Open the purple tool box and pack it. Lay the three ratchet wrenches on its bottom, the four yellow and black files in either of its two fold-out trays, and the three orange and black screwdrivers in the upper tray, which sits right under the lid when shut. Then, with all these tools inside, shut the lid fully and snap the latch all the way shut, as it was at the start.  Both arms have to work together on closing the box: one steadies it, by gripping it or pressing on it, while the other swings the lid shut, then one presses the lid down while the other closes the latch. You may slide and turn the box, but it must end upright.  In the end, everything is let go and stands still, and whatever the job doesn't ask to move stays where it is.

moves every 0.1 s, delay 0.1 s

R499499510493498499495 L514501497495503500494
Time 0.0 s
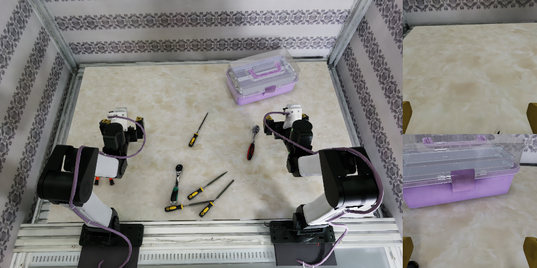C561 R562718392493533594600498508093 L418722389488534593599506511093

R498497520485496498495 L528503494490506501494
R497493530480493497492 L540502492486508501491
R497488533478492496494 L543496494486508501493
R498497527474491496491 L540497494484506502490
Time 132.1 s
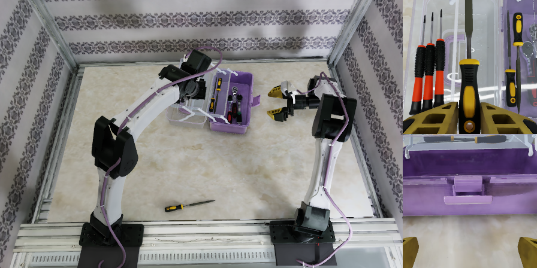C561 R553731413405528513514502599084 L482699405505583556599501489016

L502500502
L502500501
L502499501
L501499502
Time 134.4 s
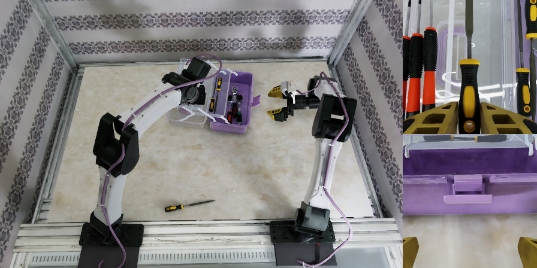C561 R553731413405528513514502599084 L482710406505584554599502488016

L496496495503499498514
L493495491501499499509
L491494488500499500508
L488495485
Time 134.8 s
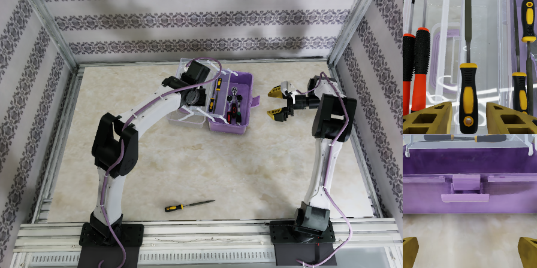C561 R553731413405528513514502599084 L483711407508582557599499488025

L491480485
L493466486498500502500
L492460479498504502500
L492457473499508502500
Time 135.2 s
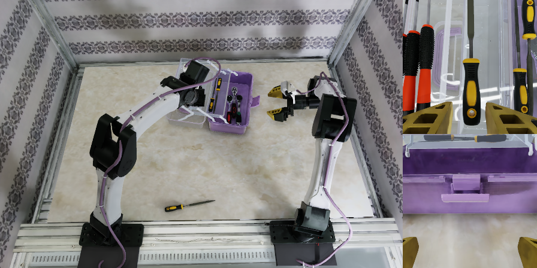C561 R553731413405528513514502599084 L482709406508582557599499488025

L488474458498513502500
L486488449498517502500
L486503444497519502500
L492505450499520500500
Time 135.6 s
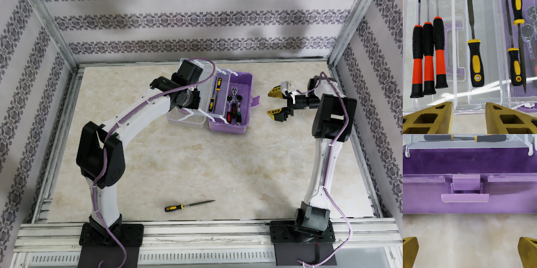C561 R553731413405528513514502599084 L478704396511583554598501478025

L497503455502520498500
L499500456503520496500
L500499456504520496505
L502498456504521496505
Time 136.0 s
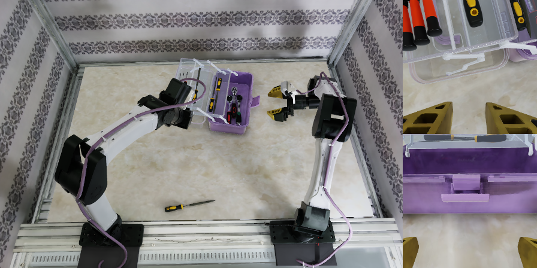C561 R553731413405528513514502599084 L473709382518585549593502463026

L503500455503521496500
L502502454503522496500
L501504454502522496500
L500505453502521497500
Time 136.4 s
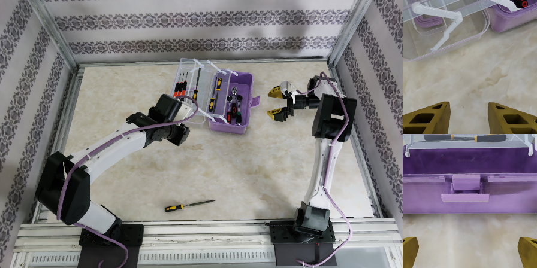C561 R553731413405528513514502599084 L471712369527585546585501447029

L501506453502521497500
L501507452502522497500
L500507452502522497505
L499508452501522497505
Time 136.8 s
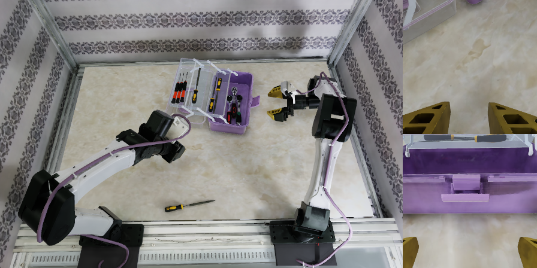C561 R553731413405528513514502599084 L469717354536584540573501431031

L498509451501521497500
L498510450501521497500
L497511449500521497500
L497512449500522497500
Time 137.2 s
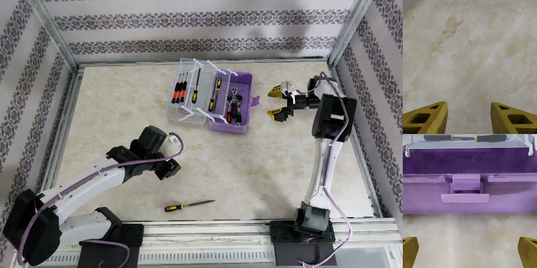C561 R553731413405528513514502599084 L467720343543583535561501421034

L495514449499522498500
L493516447498521499500
L495512459497516500500
L493514459496515501505
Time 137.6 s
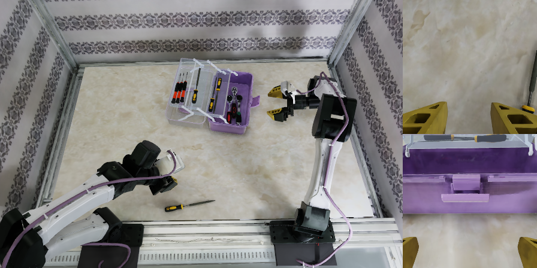C561 R553731413405528513514502599084 L467722332551581529546503411034

L492515461495514502505
L490517458495514502500
L491514465495511502500
L491513469495510502500
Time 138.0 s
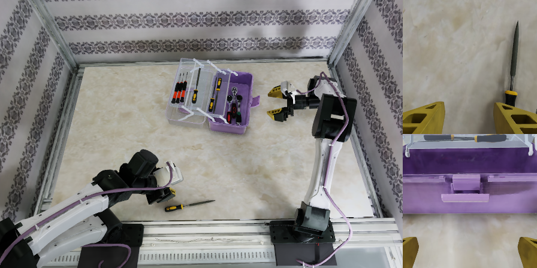C561 R553731413405528513514502599084 L466724324554581524536504407038

L491514471495509503500
L491514471494509503500
L491513472494508502500
L491512474495507502500
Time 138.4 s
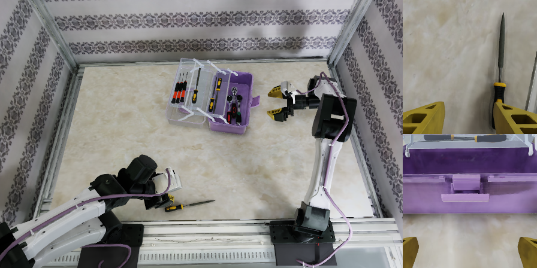C561 R553731413405528513514502599084 L466725320555581521530504405038

L491513473495507502500
L492513473495508503500
L491513475495507503500
L491512479495505503500
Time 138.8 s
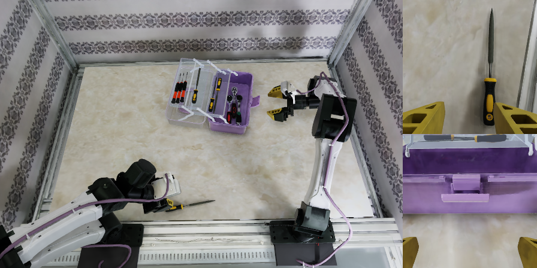C561 R553731413405528513514502599084 L465726316556581518526504403038

L491511482495504503500
L492510484495503503500
L492510485495503503500
L492510485495503503500
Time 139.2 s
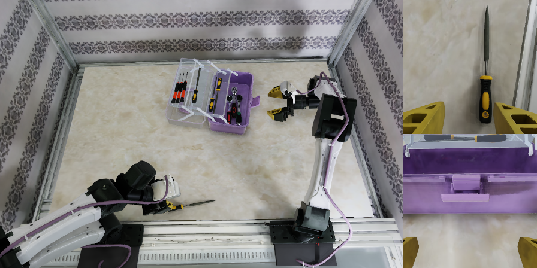C561 R553731413405528513514502599084 L465726316557581518525504403038

L492510485495503503500
L494508487495503502500
L496505491496502501500
L498502495
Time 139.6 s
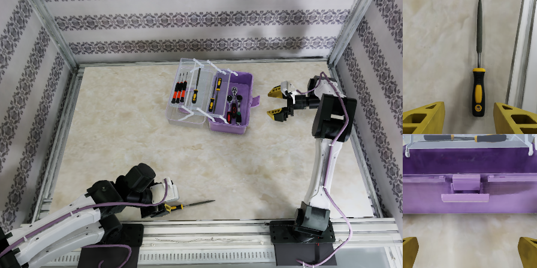C561 R553731413405528513514502599084 L463729313555582513523500403038

L500501498
hold
hold
hold
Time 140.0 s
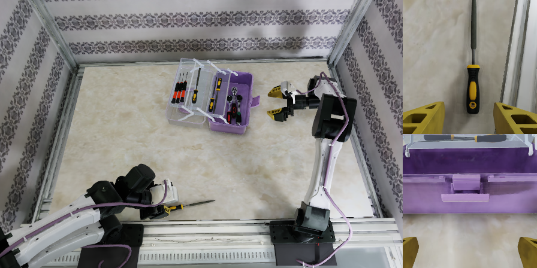C561 R553731413405528513514502599084 L463729312555583512522499402038

hold
L510505507
L520510513
L523518512
L522522509503500497500
L518518507505498495500
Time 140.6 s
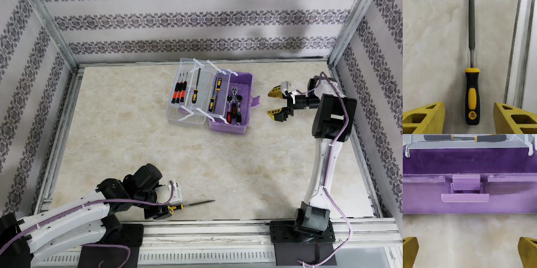C561 R553731413405528513514502599084 L466737311551586506519496402038

L516511508506497494500
L515506510506495494500
L512504511506495495500
L510503511505495496500
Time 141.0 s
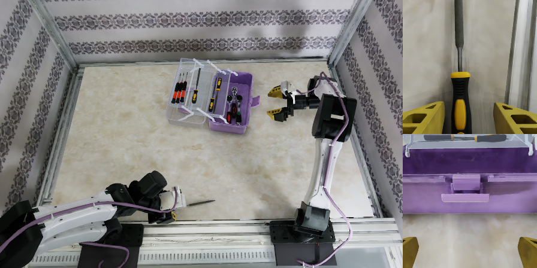C561 R553731413405528513514502599084 L467742310553585506517496402038

L509502511505495496500
L507503509504495497500
L503505506504495498500
L501505506503495499462
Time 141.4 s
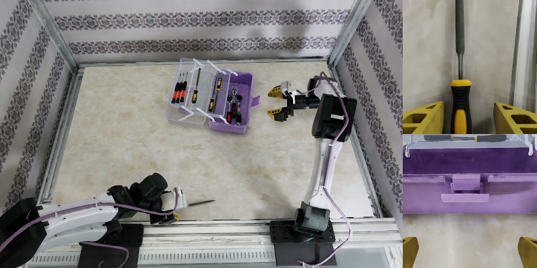C561 R553731413405528513514502599084 L469743310556583508517498402038

L499505506502495500462
L499504505501496501484
L500502504501496501485
L500495504501496501485
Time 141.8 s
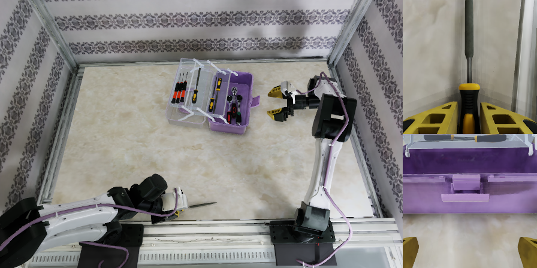C561 R553731413405528513514502599084 L470743311557581510518500402016

L500488504501496501490
L499475505500496502490
L500462507501495502490
L504453515501493501490
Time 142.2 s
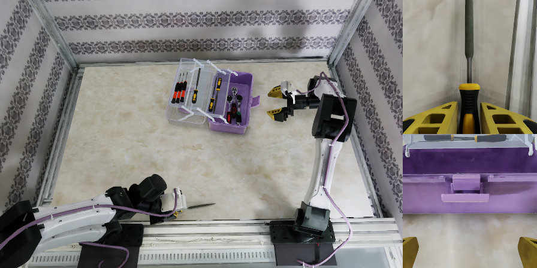C561 R553731413405528513514502599084 L469740310556582509518499402016

L502454520500491501490
L500464527498487502490
L500470534498484502490
L503474538498483501490
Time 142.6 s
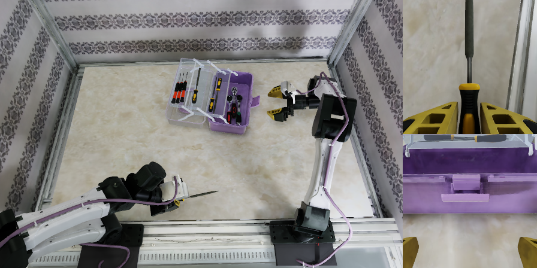C561 R553731413405528513514502599084 L471726316558581514524500403016

L506474541497483500490
L507473543498482499490
L508471544499482498490
L509469544499482497490
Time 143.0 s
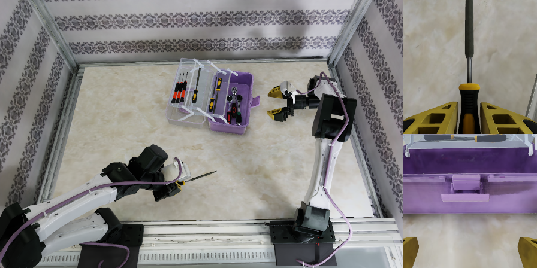C561 R553731413405528513514502599084 L472721327553582520538497408016

L509469546499482497490
L507471547499481498490
L507472547499480498490
L506474547499480498490
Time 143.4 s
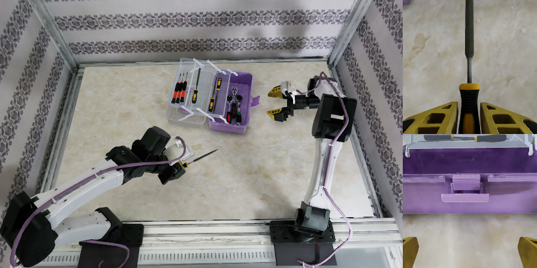C561 R553731413405528513514502599084 L475713339552581526551495414016

L505475549499479499490
L503477551499478499490
L503478552500477499490
L503481553500477499490
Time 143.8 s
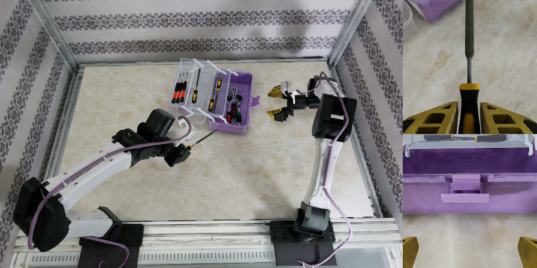C561 R553731413405528513514502599084 L478707351550581531563491423016

L502483554500476499490
L502485555499476499490
L502486556500476499490
L502488556500476499490
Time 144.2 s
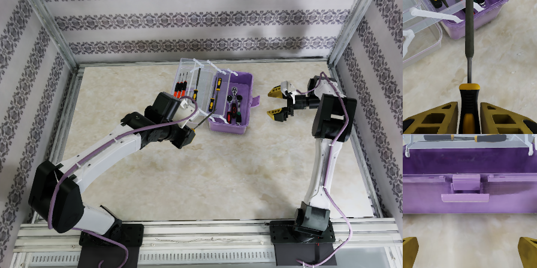C561 R553731413405528513514502599084 L481703366545581538576488436016

L501490556500476499490
L500492556500475499490
L499493556500475499490
L499494556500475499490
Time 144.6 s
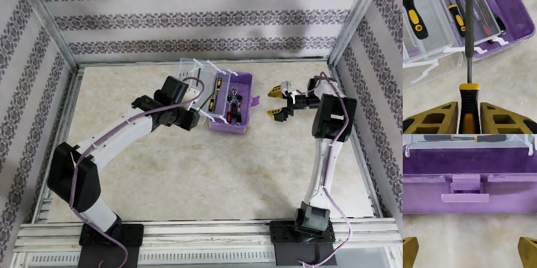C561 R553731413405528513514502599084 L484701381539581544586486451016

L498495556500475499490
L497496553500475500490
L496497547500477500490
L494498540500480501490
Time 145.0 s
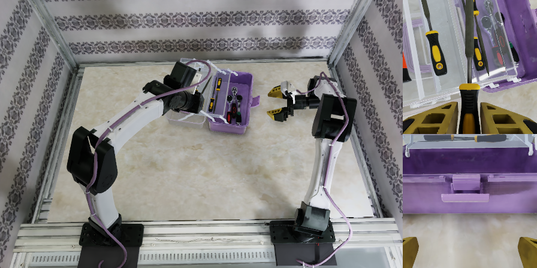C561 R553731413405528513514502599084 L486700393533581548592483465016

L492499529500484501490
L490500527500485501490
L490500525500486501490
L492500527501487501490
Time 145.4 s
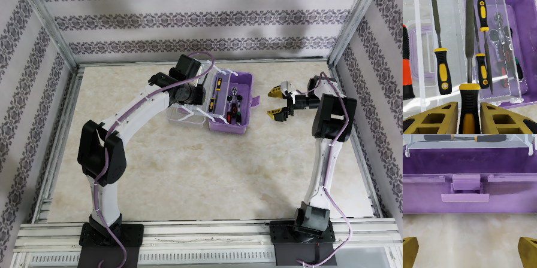C561 R553731413405528513514502599084 L487700399529582550595482474016

L492500525501488502490
L492501523501488502490
L492500523502489502490
L491500522502489502490
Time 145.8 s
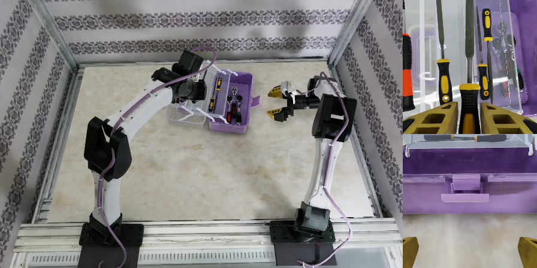C561 R553731413405528513514502599084 L487700403527582551596481479016

L491500522502489502490
L490500520502490502490
L490501517502491502490
L489501515502492502490
